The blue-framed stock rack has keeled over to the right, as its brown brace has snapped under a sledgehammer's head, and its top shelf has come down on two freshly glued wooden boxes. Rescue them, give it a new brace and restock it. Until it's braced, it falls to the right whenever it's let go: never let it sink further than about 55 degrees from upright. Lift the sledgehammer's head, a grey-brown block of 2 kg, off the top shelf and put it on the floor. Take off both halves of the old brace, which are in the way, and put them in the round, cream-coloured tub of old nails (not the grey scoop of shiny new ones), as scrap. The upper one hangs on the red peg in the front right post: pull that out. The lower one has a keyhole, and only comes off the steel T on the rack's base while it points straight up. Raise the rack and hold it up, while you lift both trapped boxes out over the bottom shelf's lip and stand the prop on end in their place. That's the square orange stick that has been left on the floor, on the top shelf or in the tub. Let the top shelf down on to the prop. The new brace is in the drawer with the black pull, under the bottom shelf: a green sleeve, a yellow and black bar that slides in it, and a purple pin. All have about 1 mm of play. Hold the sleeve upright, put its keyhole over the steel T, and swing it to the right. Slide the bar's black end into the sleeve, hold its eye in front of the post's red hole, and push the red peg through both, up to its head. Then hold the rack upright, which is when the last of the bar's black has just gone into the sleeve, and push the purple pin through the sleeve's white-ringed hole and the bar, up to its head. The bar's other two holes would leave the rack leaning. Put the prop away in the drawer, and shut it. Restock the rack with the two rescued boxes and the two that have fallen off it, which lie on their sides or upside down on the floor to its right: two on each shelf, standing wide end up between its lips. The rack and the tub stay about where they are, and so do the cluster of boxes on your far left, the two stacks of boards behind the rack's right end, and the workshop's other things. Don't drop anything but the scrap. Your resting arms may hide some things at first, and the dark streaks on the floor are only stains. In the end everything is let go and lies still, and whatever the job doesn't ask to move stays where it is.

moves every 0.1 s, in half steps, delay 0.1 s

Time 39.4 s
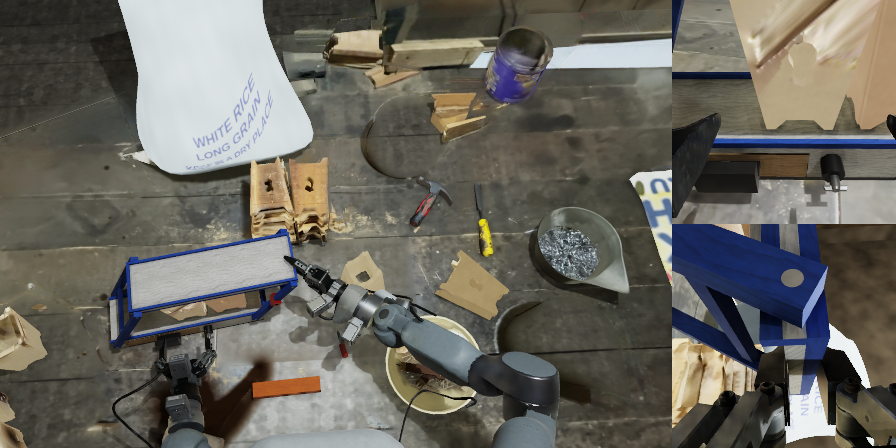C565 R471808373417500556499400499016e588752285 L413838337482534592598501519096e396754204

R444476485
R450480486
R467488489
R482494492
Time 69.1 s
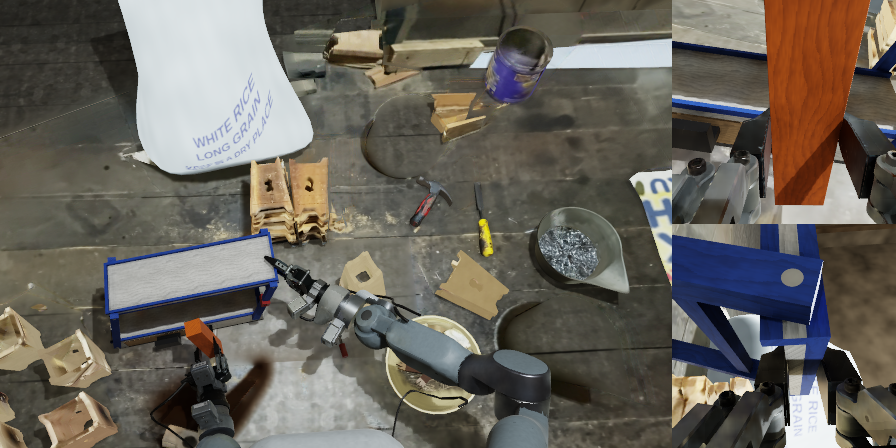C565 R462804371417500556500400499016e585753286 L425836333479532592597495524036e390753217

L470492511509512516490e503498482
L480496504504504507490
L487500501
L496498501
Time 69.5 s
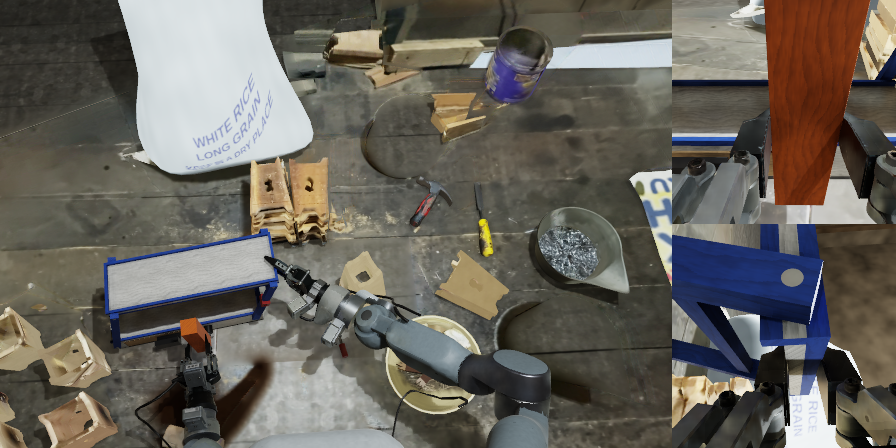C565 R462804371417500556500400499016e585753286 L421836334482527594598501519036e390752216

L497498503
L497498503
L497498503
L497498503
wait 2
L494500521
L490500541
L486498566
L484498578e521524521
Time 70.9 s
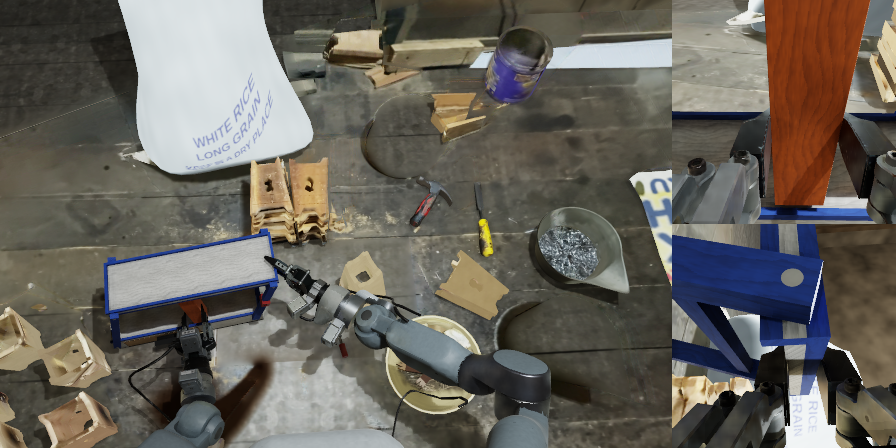C565 R462804371417500556500400499016e585753286 L416836357481527594598500520036e395758224

L494516521
L497524508
L499524501e521516497
L500520500e520514493
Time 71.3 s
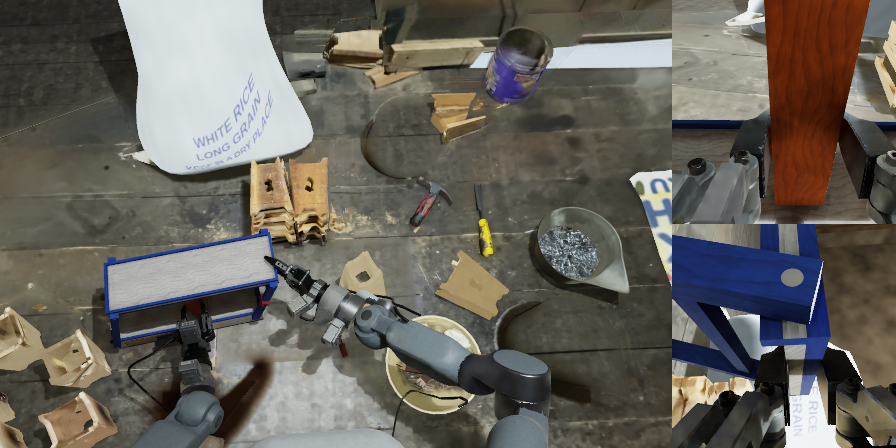C565 R462804371417500556500400499016e585753286 L416839359481526595598500519036e397760226

L497512497499500501522
L496508496499500501522
L499504496500500500519
L499506496500500500506
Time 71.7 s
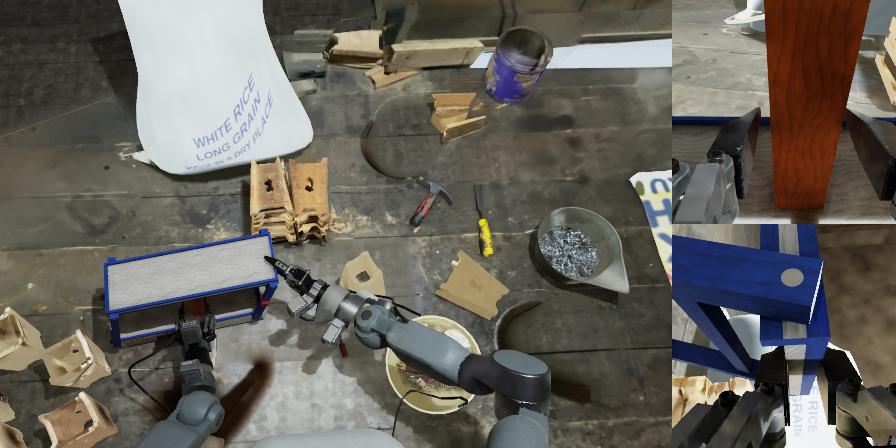C565 R462804371417500556500400499016e585753286 L415840359481526595598501520056e399761226

L502506496
L502506496
L503504497
hold
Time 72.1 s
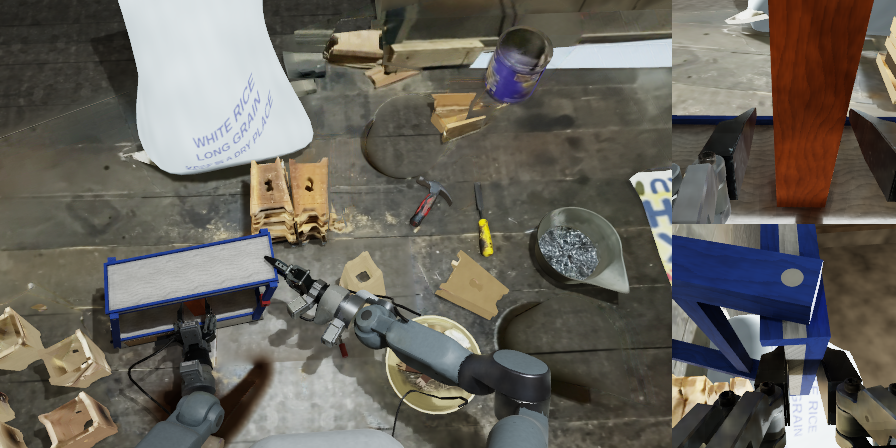C565 R462804371417500556500400499016e586752286 L416840359481526595598501520057e399761225

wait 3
R517506501 L503496479
R534512505 L508490458
R549520510 L514480431
R553522512 L522472416
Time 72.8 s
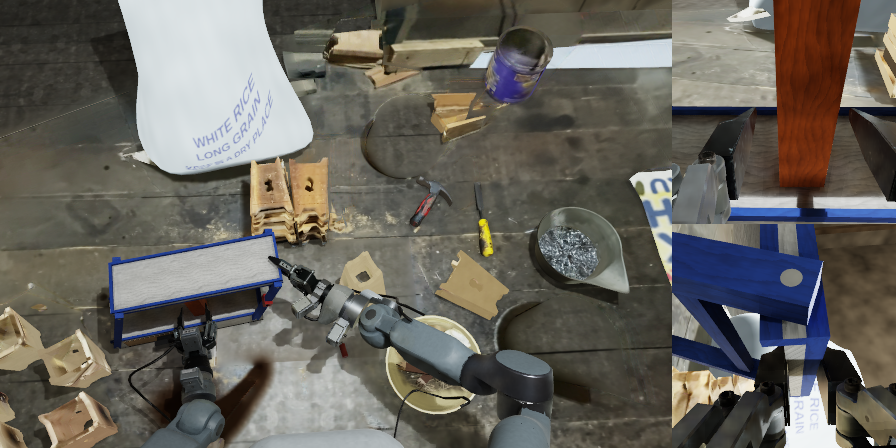C565 R467806372416499555500400500016e587752285 L417838351481526594598501520057e397759220

R553526512 L522476416e489476430
R553528512 L520478423e495480435
R546526510 L502490442495498497500
R538522509 L490500458489500496500
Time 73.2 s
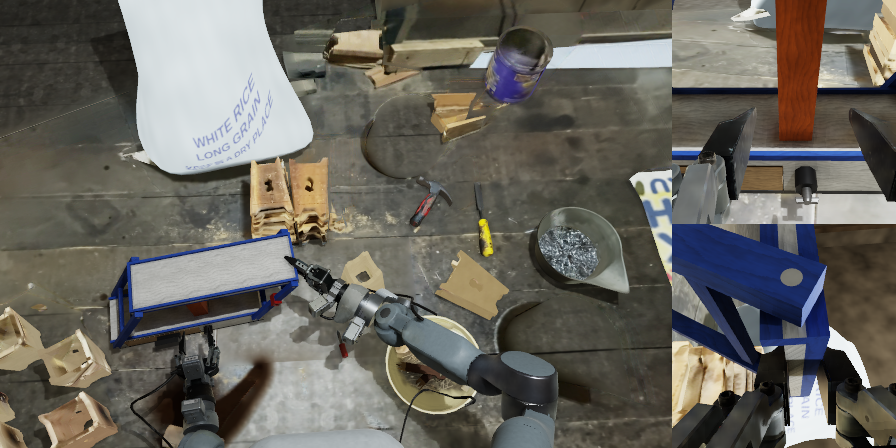C565 R475810373416499555500400500016e588752285 L420836335481529594598501519057e394754209

R528518507 L467514475483500496514
R524514506 L454532482475500496514e469468492
R514508504501502499519 L437546486468500494523e463464501
R508504503501502499519 L426552488462500491516
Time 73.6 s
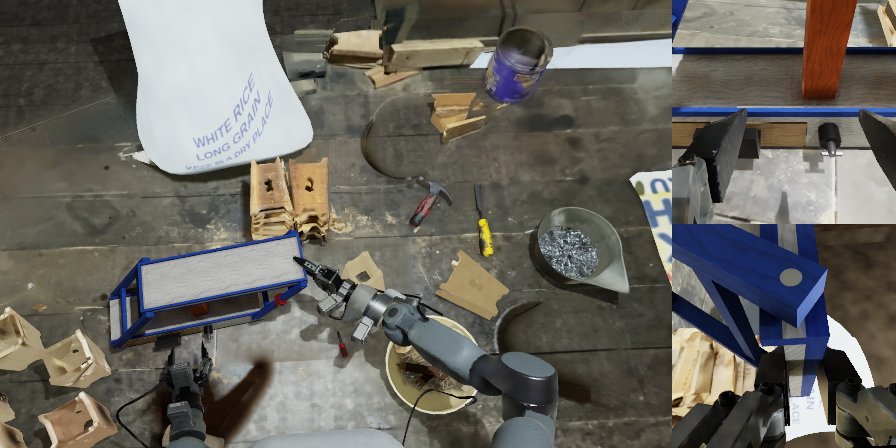C565 R478813374416500555500400500019e588752285 L412844330483547587598500519074e388747208

R508502506501502499515 L428544491465500494510
R515506511 L441532499472500495500
R519506512 L462524502482500497500
R515506511 L469516504489500499500
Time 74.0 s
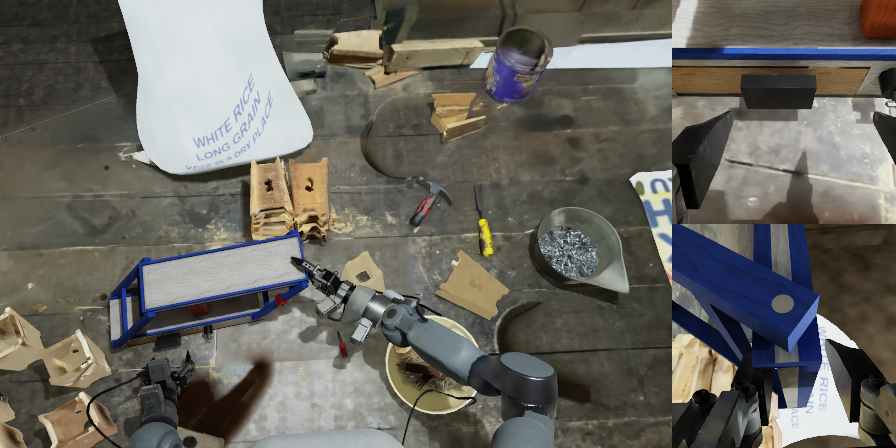C565 R478812373416499554501400499034e588752284 L400853327485565574598501519083e382742211

R509504508 L484508503
R504502504 L490496506
R503500503 L497496505
L497496505
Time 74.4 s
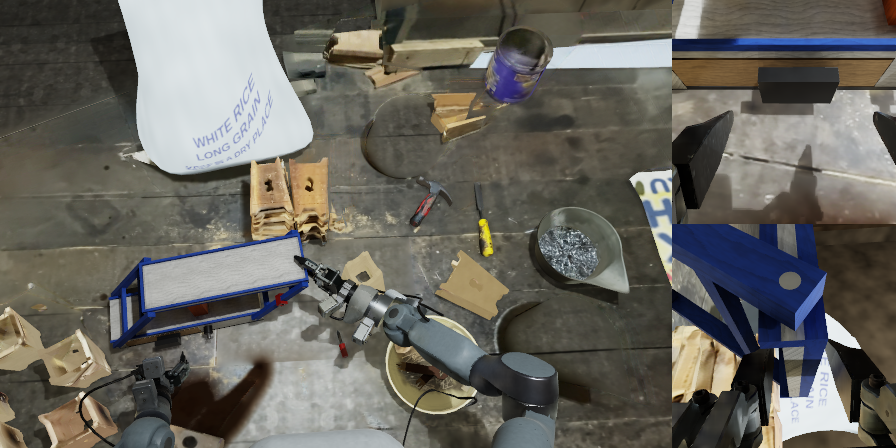C565 R479813374417500555500400499034e588752284 L398854327486568572598500519083e381741212

L497496505
L497496505
L497496503
hold
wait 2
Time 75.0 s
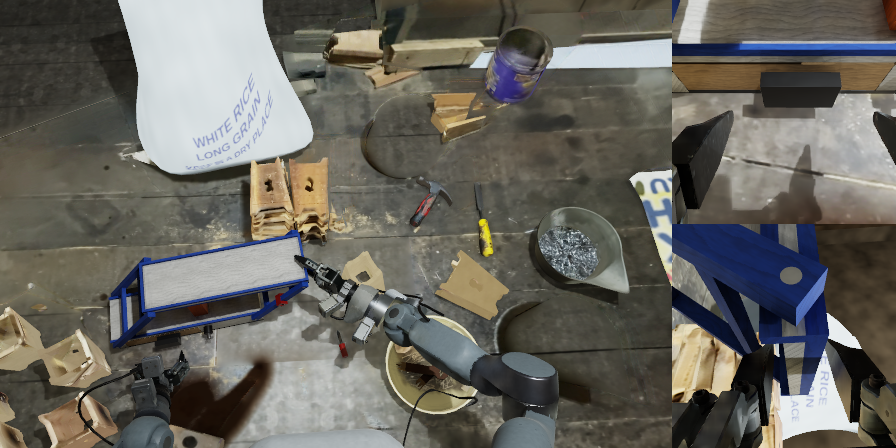C565 R479813374417500555500400499034e588752284 L398854328486567573598500519083e381742213

hold
L496516517
L492534534
L489540542
L486542542
L487534533
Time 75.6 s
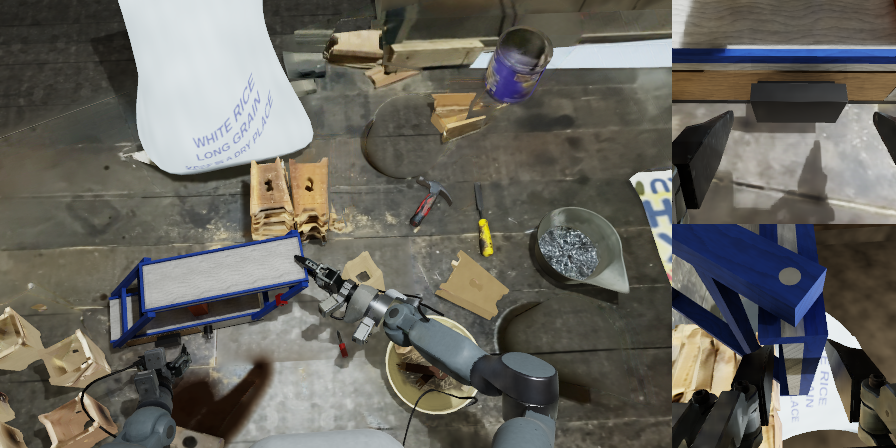C565 R479813374417500555500400499034e588752284 L397860335486567573598500519083e385747216

L490526525
L492514512499500501460
L498506504500500500460
L500502500500500500469
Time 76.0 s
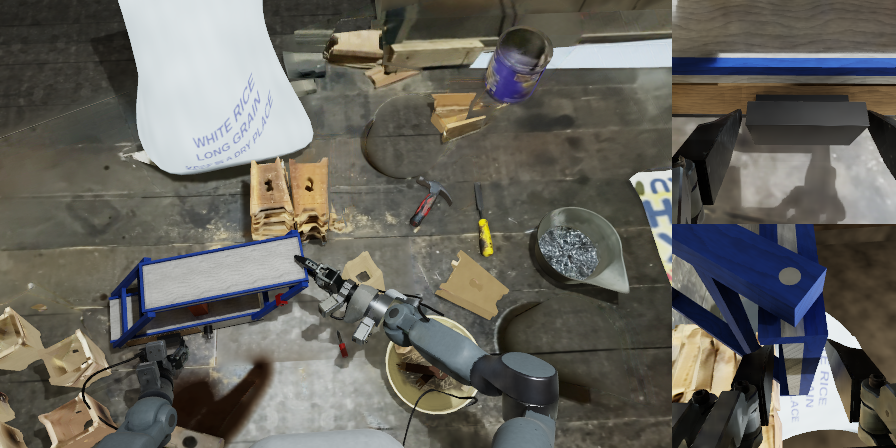C565 R479813374417500555500400499034e588752284 L396863339486567573598500519060e387750219

L499502499500500500484
L499502499500500500484
L499502499500500500484
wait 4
L504502480
L507502462
L511502443
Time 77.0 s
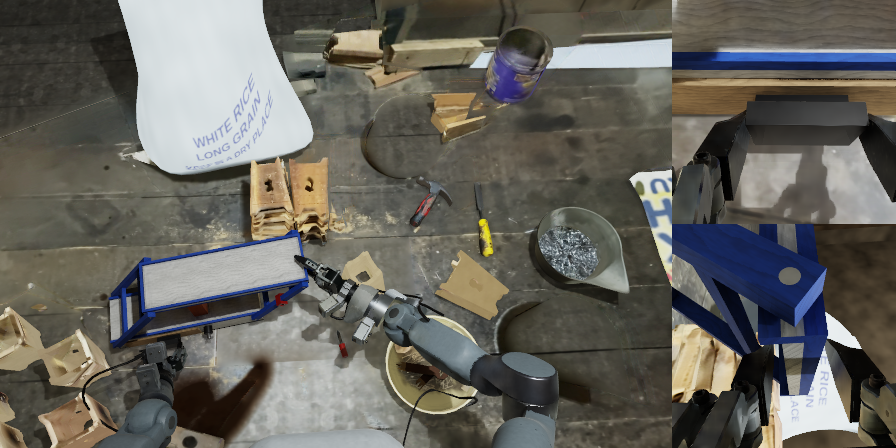C565 R479813374417500555500400499034e588752284 L397863334486567573598500519060e387749217

L514502434
L514502431
L514502431
L513502433
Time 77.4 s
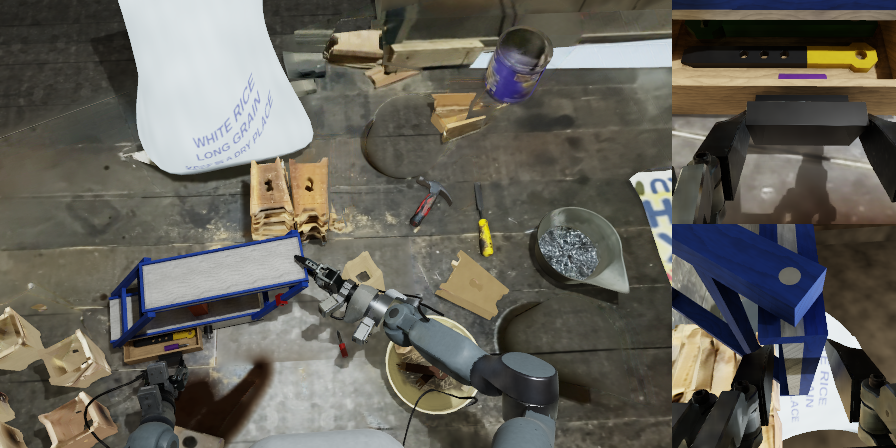C565 R479813374417500555500400499034e588752284 L399863323486567573598500519060e385746211

L512502436
L510502451
L508502464e503494476
L506502473e504496480
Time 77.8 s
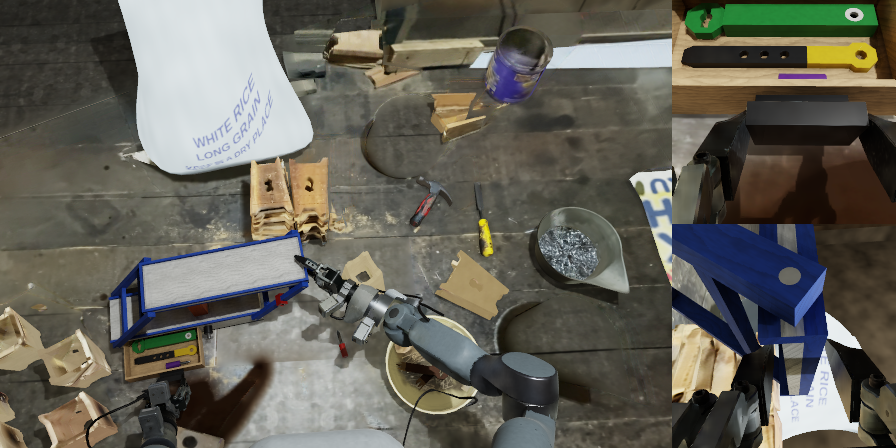C565 R479813374417500555500400499034e588752284 L401863313486567573598500519060e384743206

L506502476
L502502485500500500520
L501502492499500501520
L502502496499500501517
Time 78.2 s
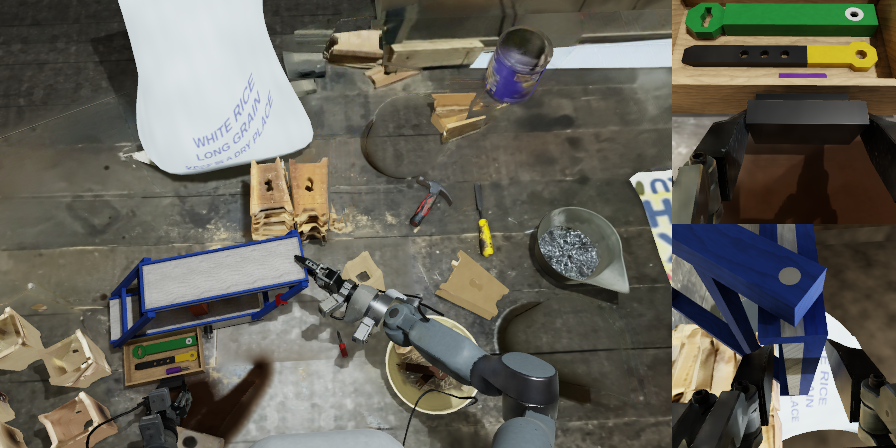C565 R479813374417500555500400499034e588752284 L401864311485567573598500519074e385743204

L503500497500500500506
hold
hold
hold
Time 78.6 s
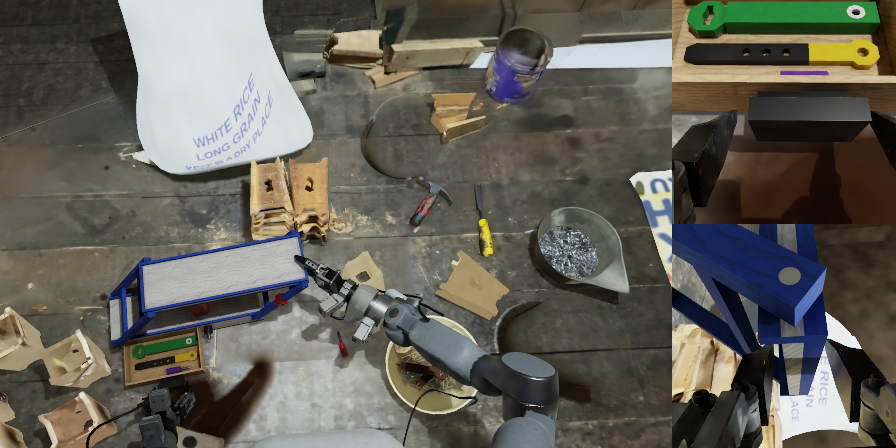C565 R479813374417500555500400499034e588752284 L401864311485567573598500519079e384741204

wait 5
L502482487
L504462478
L503456479497504500500
L504458486497506500500
L493468504493520507492
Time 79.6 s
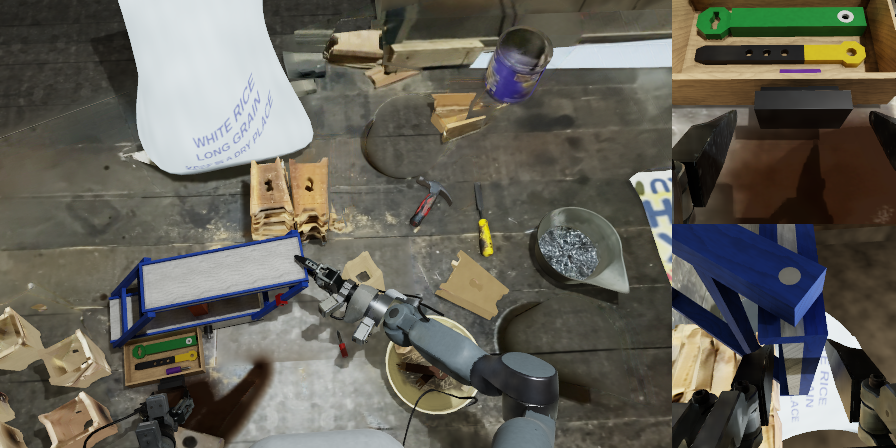C565 R479813374417500555500400499034e588752284 L402856306487568572599501517079e379734204

L486480518488532511492
L471480536485546516485
L468480545481554517489
L459480547480556520475
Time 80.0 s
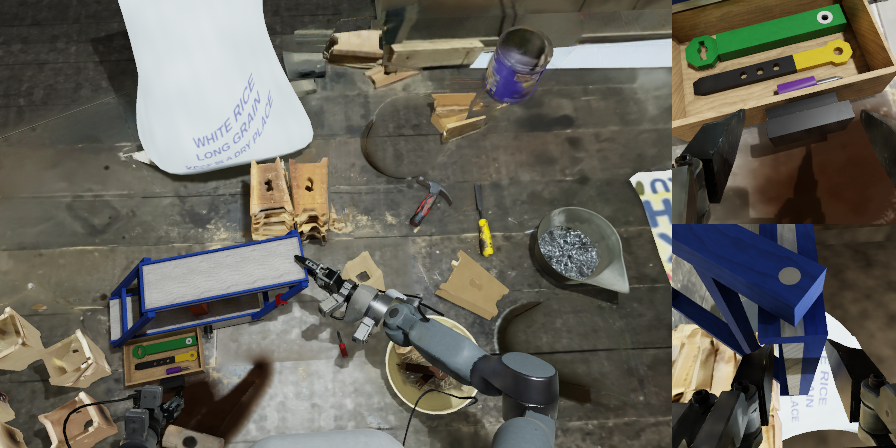C565 R479813374417500555500400499034e588752284 L399853310503576565598510484065e371725211

L459484544480556520480
L461492537480556520478
L458492537480554520488
L458496531480554520484
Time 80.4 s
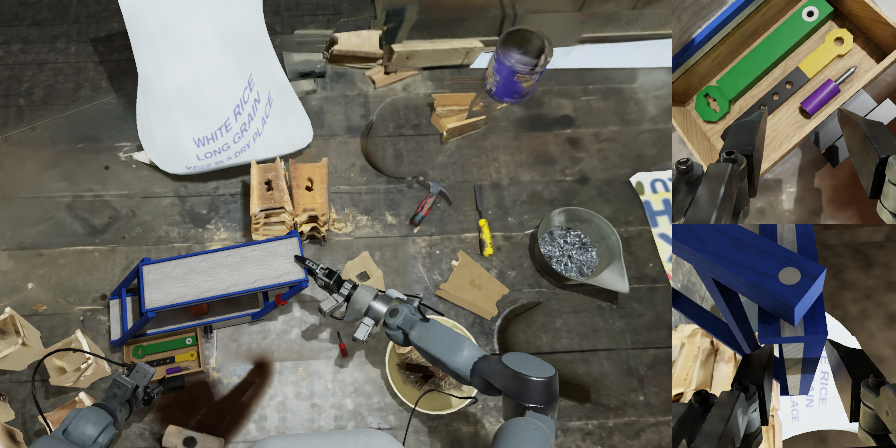C565 R479813374417500555500400499034e588752284 L394852316517587547580516442038e367719222

L458500531482554519489
L460506527480554520493
L463508525480552520500
L467508524483548517500
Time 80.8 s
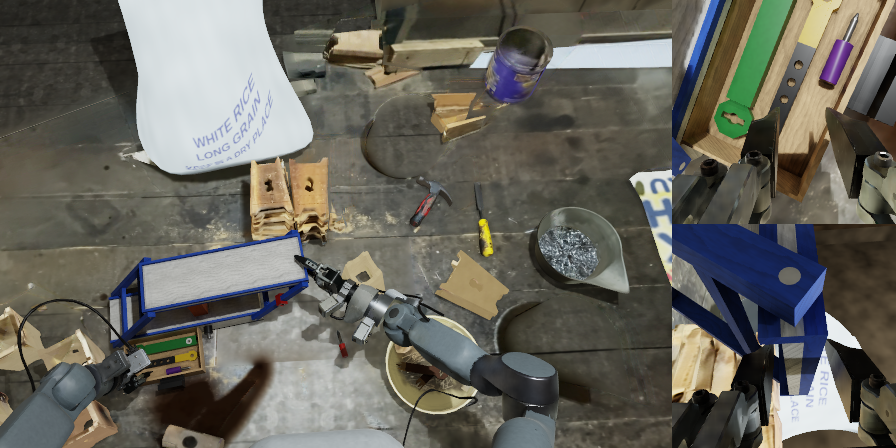C565 R479813374417500555500400499034e588752284 L387854318519595525546514412028e368722231

L469510519485546516500
L476506516488534511500
L484502515493520507500
L487502509497508505500
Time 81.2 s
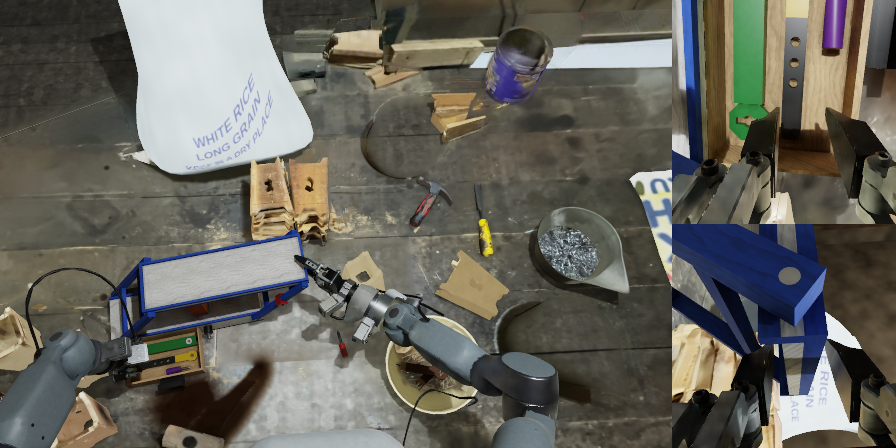C565 R479813374417500555500400499034e588752284 L383855320516598511520508402028e370726239

L494500505
L496498501
L497498503
L497498503
L497498503
L497498503
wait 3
L501514504494500500500
L504528507487500498500
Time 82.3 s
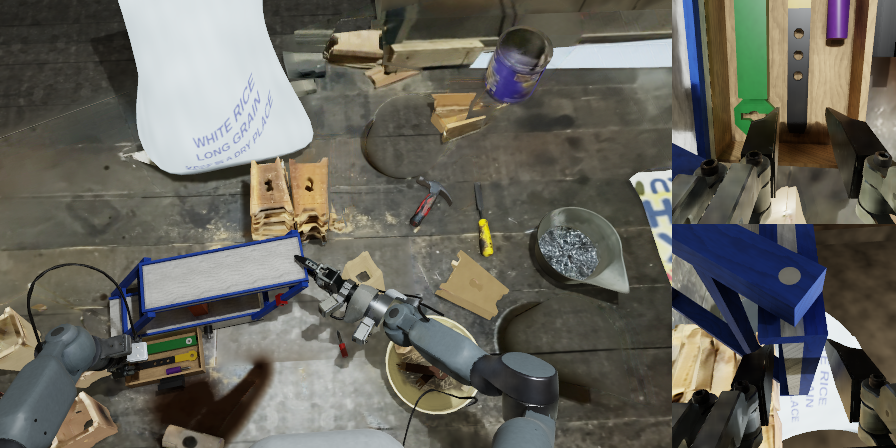C565 R479813374417500555500400499034e588752284 L382856320515598509519506402028e372729242

L508542512489500496500
L501548510490500498500
L501546501494500500500
L503540503
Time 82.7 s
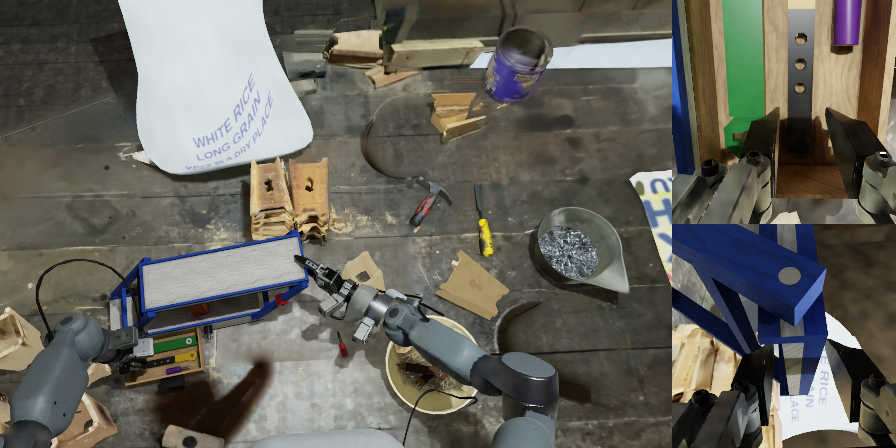C565 R479813374417500555500400499034e588752284 L384865322517599502519499402028e377735249

L501532501
L504528499
L501516499500500500479
L500506500500500500479
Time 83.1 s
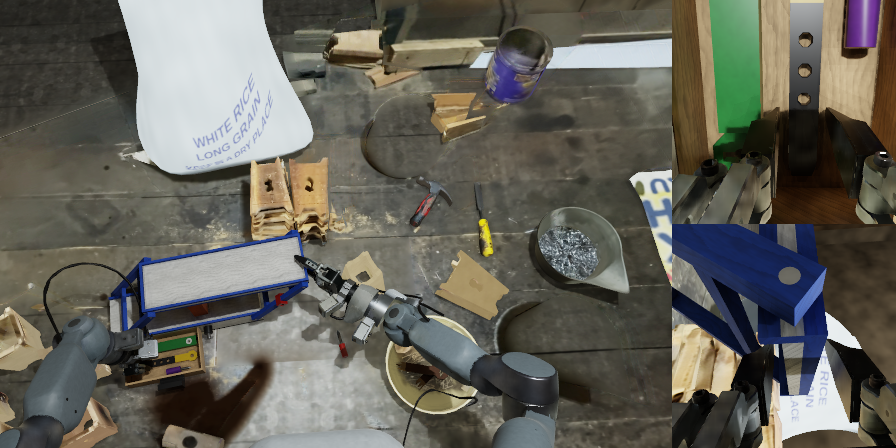C565 R479813374417500555500400499034e588752284 L384870322517599503519499402022e380739251

L501500501500500500485
L503500500500500500490
L503500500500500500490
L503500500500502500490
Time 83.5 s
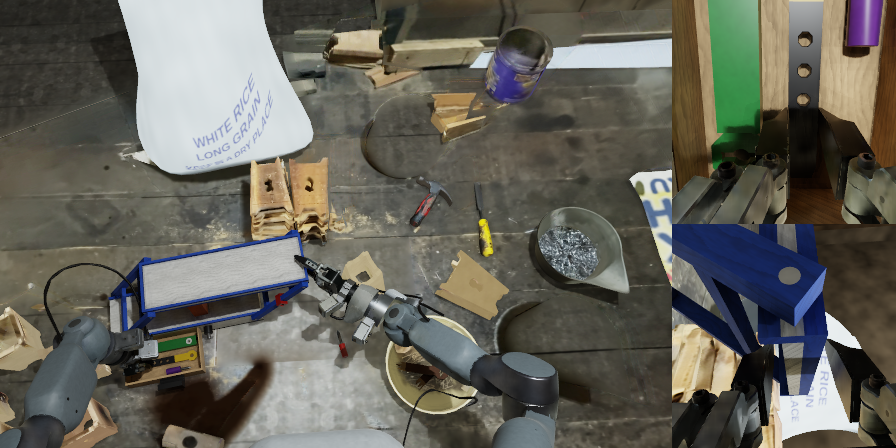C565 R479813374417500555500400499034e588752284 L384870322517599503520499402018e380739251

hold
hold
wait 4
R521500487 L500478500
R540500473 L500456500
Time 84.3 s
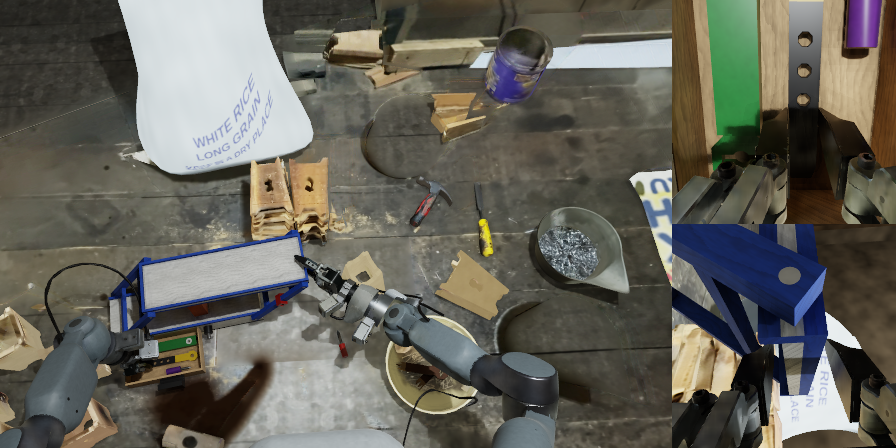C565 R480812374417499555500400499034e591751283 L385869322517599502519499402018e379737250

R555504462 L503438503
R551502458 L510432502504500499490
R536496465491504508500 L531434510514502498490
R523492472484510515500 L546442510523502499490
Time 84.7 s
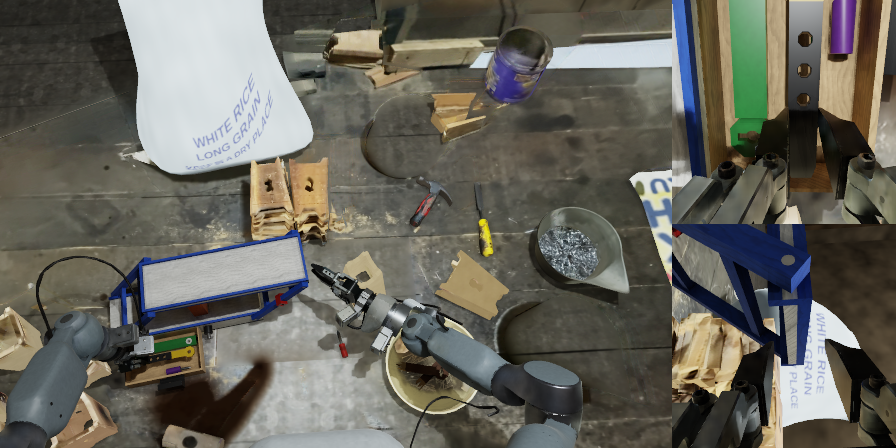C565 R492813368418500557501400501034e599750278 L385856324516598507519504402018e373730244

R509482471472516525500 L586446509534506496490
R509478474464522532500 L604444512543508497490
R503474470461524537500 L626442509547508496490
R502474469457524538500 L630440508550508496490
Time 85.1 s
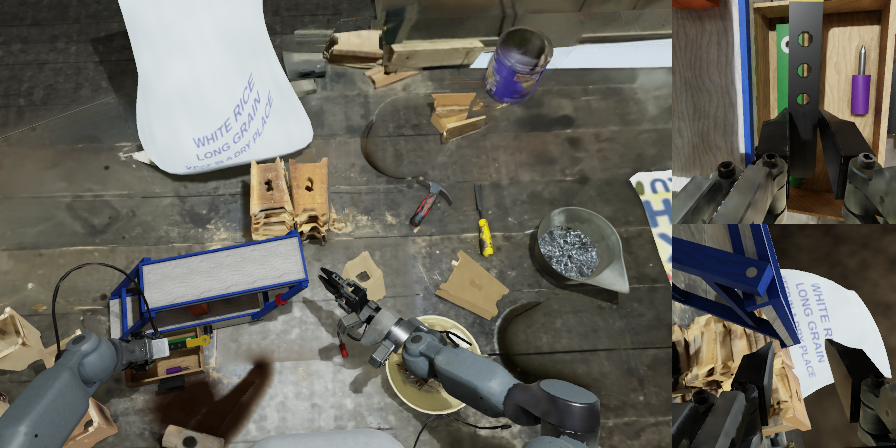C565 R495809364428499570524406523034e604751270 L403845329517592536516534407018e368722234

R503476468457522538500 L631438507551508495490
R502472469458520540500 L629438506551508495490
R499476469457520538500 L624440508550508496490e514530464
R499476469457518538500e513508448 L623442506550506496490e523552466
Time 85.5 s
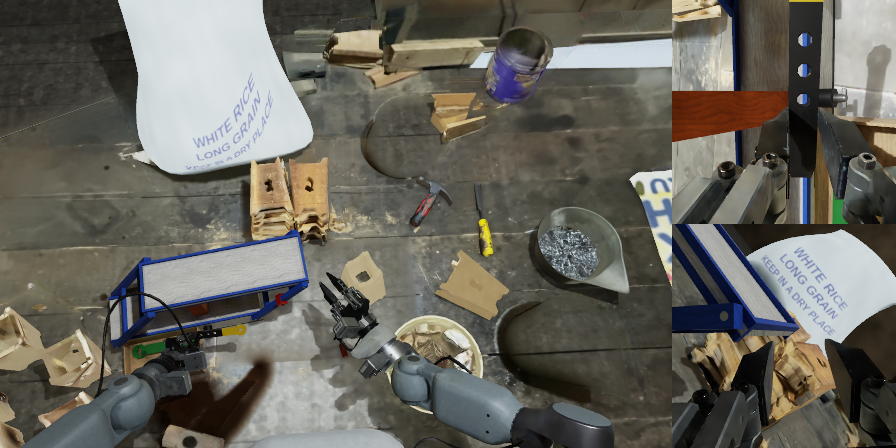C565 R497805359441505580554428544034e608752261 L428831333522570568512567427018e368722226

R496476469456518541500e510508448 L616442510549504494490
R500478470458518543500 L609448508544506496490
R498480470459516541500 L589458507537504497490
R496482471458516543500 L571468504531502499490
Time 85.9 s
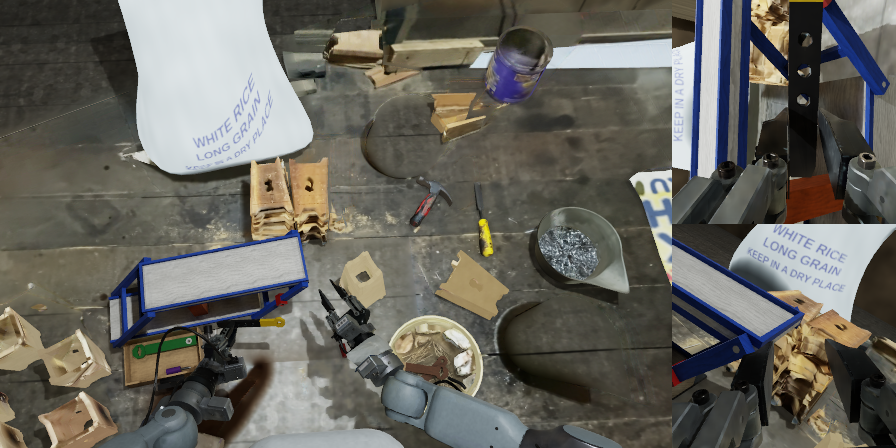C565 R498802354449516585577464553034e610753252 L450819337527543586512587453018e374733222

R492482470458516543505 L545480503521502500490
R491484468459514544505 L531490502514500498490
R491488468462514544500 L510496502508500501490
R492490470462516544500 L500504497
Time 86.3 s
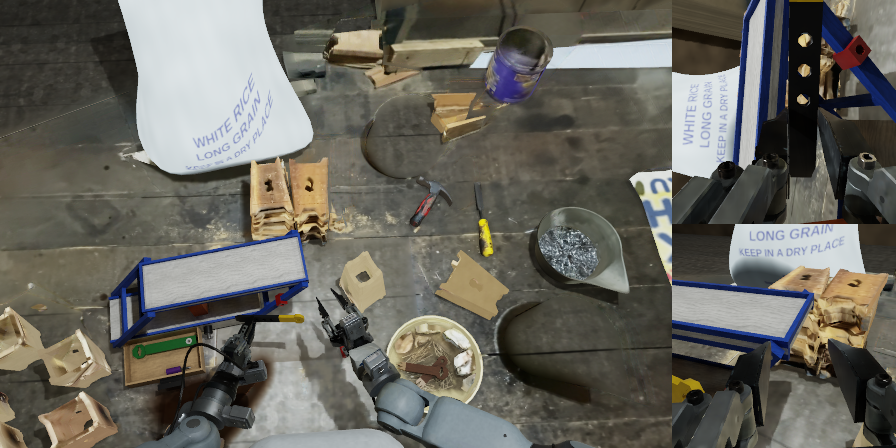C565 R498800349452526584588507548038e610754245 L458815338528531591513593464018e378740221

R488494468460514546500e491512454 L493504498
R483492469462514547500e487514452 L496502498
R486496469463516546500
R485498468463516546500
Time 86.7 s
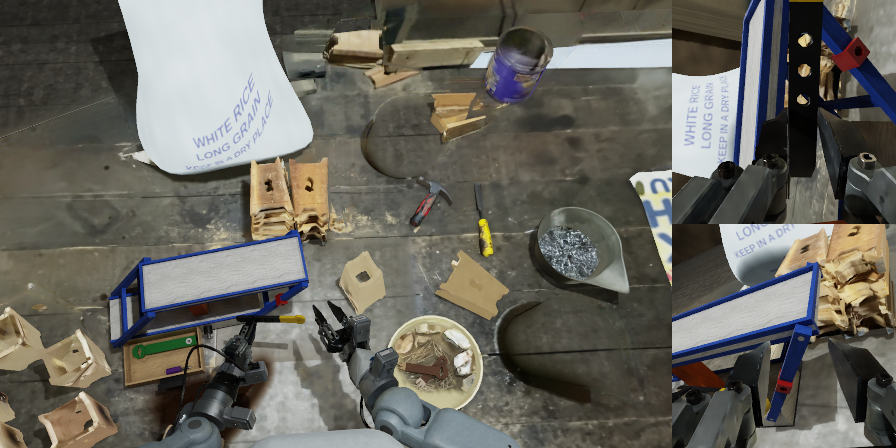C565 R496800343451534580583548530038e609756237 L458816338528531591512593464018e378740221

R482502468465518547500 Le505504490
R481502469466518549500 Le505504490
R479506465465518547500
R481508466466518546500
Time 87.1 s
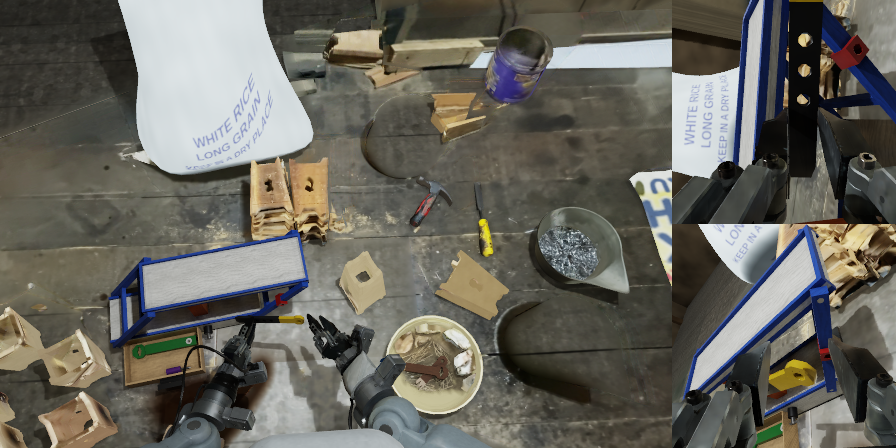C565 R492802336449538577562578503038e605759229 L457816338528532591512593464018e379740220

R477508465467520548500e464516438
R479512465466522549500e459516432
R481514466469520543500
R485514474472518538500
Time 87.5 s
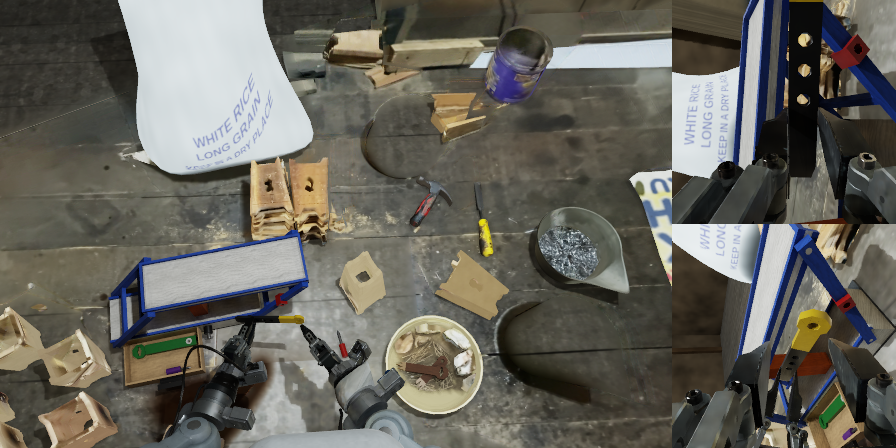C565 R488804329446538575531592476038e599761218 L457816338528531591512593464018e379740220

R487514479480514529500
R492510485488510519500
R498508491492504509500
R500504497
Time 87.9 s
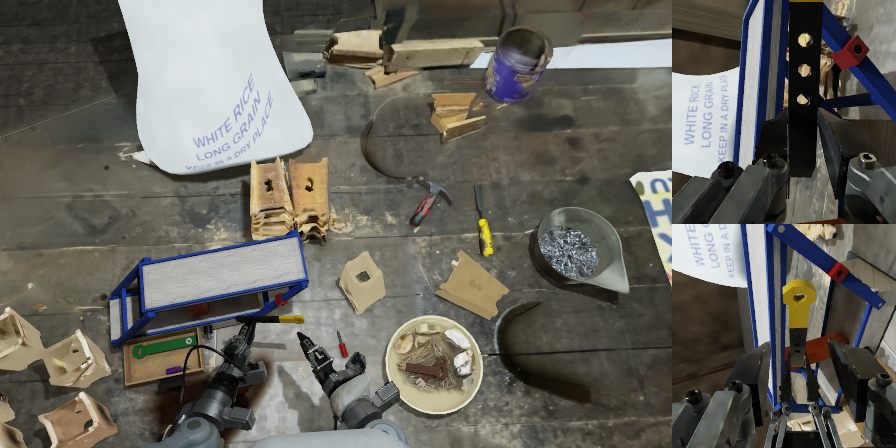C565 R485806326445537575514592464038e595762212 L457816338528531591512593464018e379741220

R503502500
R501504499
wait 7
R489506515
R480514529
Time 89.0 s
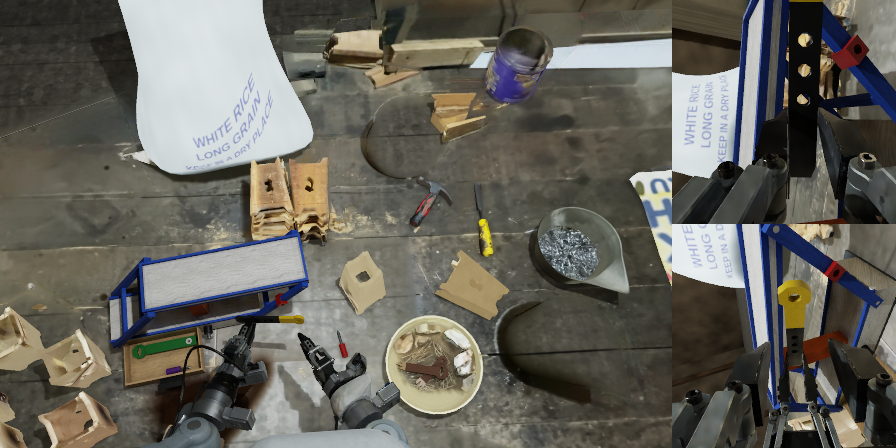C565 R485807326445537575514592464038e593763213 L457816338528531591512593464018e379741220

R472522544
R469526549501498499500
R472524544
R478520535
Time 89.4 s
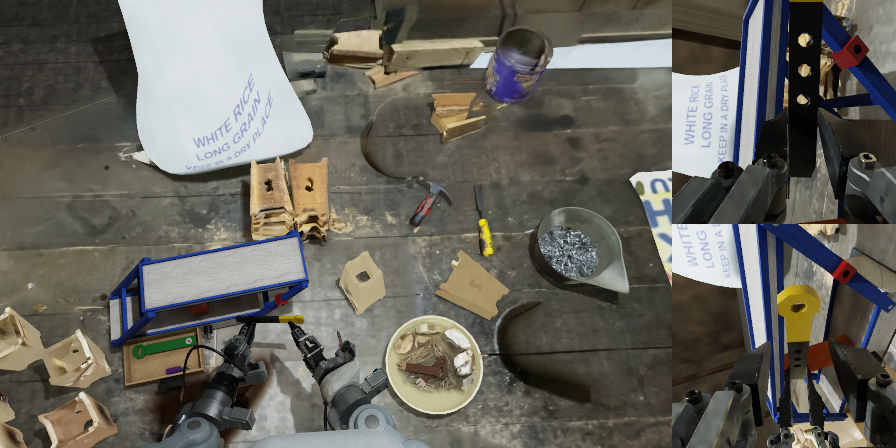C565 R479811335445537575514593465038e587767219 L457816338528531591512593464018e379741220

R481514527
R486510523
R492508512500500500469
R497504505500500500469
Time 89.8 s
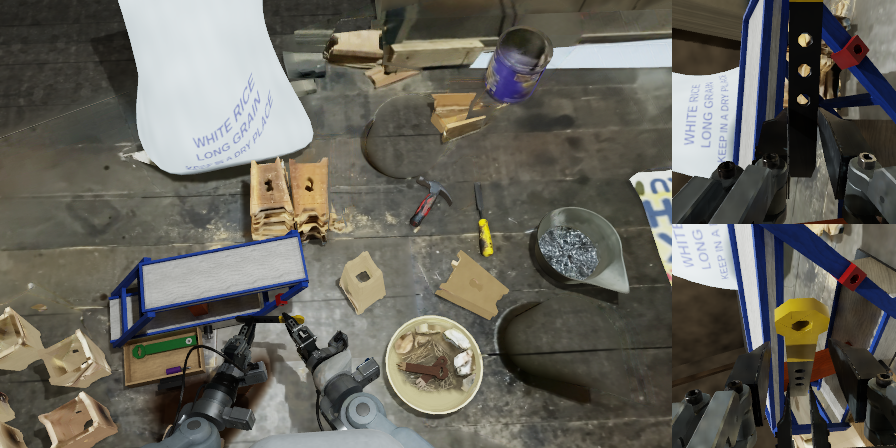C565 R476813339445537575514593465029e584770222 L457816338528531591512593464018e379741220

R499500501500500500479
R500500500500500500490
R500500500500500500490
R500500500500500500490
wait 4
L501500501500500500524
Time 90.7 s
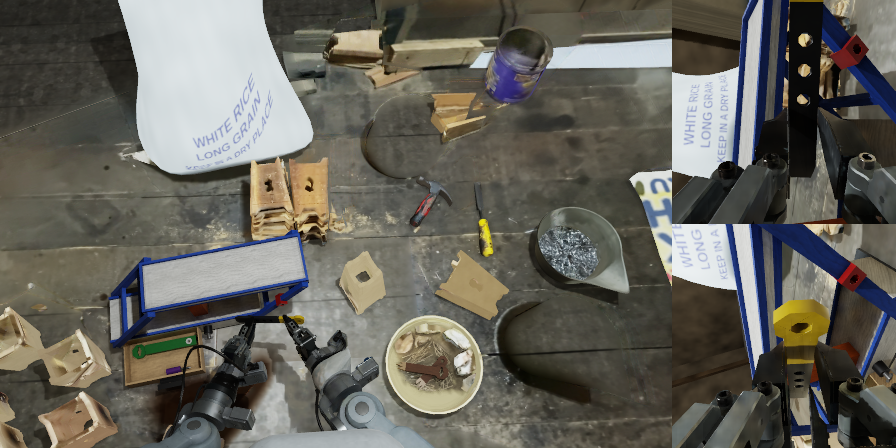C565 R476813339445537575514593465018e583770223 L457816338528532591512593464018e379741220

L501500501500500500524
L500500500500500500519
L500500500499500501506
hold
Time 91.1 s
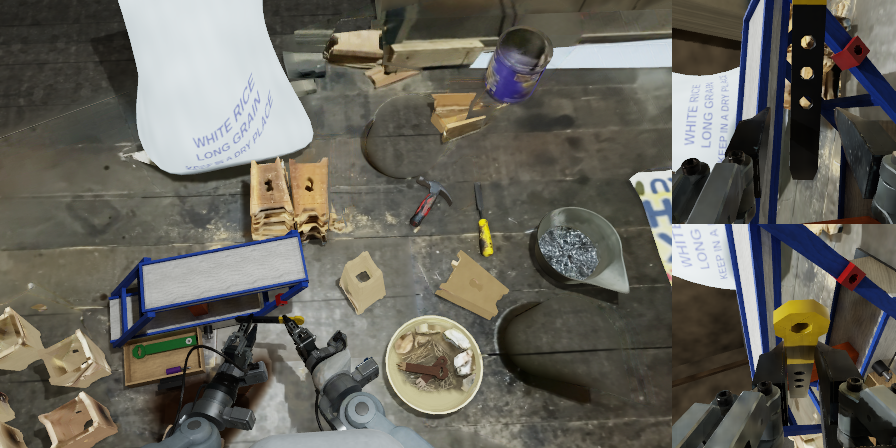C565 R476813339444537575514593465018e583770223 L457816338528532591512593464040e379740220

hold
hold
L491494478
L486488457
L482488444
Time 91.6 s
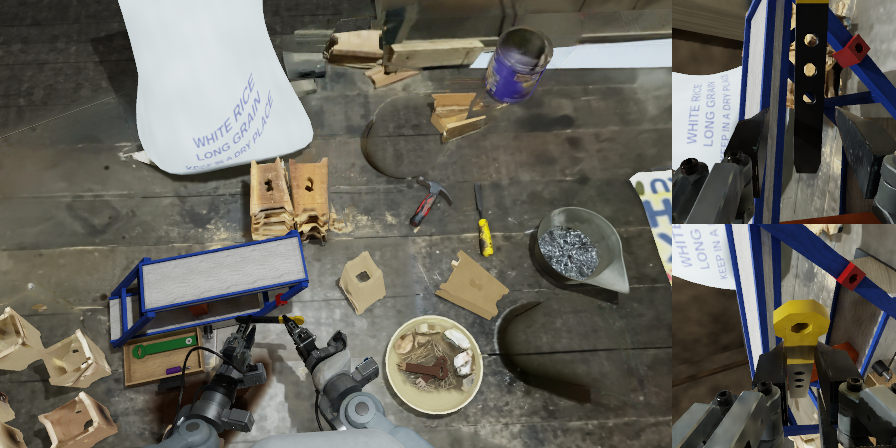C565 R476813339444537575514593465018e583770223 L456814334527532591511593464040e377737219

L482486441497498500500
R505506509506496495490 L473498457490494504500
R509514516510490491490 L469512474484492506500
R517532528518482481490 L451530498477486513500
